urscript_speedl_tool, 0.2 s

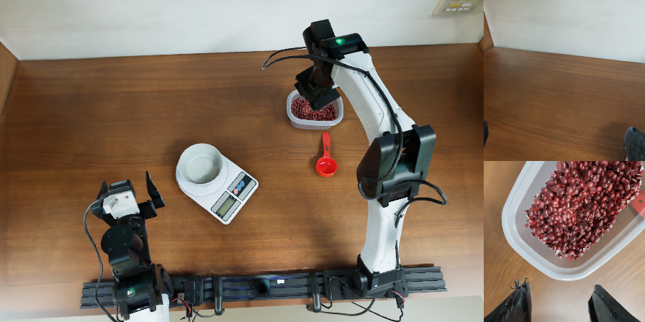R 176 717 484, -4 98 21, 54 20 -82, 33. L -267 688 240, -29 13 95, 96 0 29, 95. Camera 864, 0 92 39, 100 0 0

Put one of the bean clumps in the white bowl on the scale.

speedl(in_tool([-0.006, -0.001, 0.030, -0.07, -0.02, 0.09]), a=5) # right
rq_move(169) # right
speedl(in_tool([0.000, 0.003, -0.001, 0.00, 0.00, 0.00]), a=5) # left
rq_move(0) # left
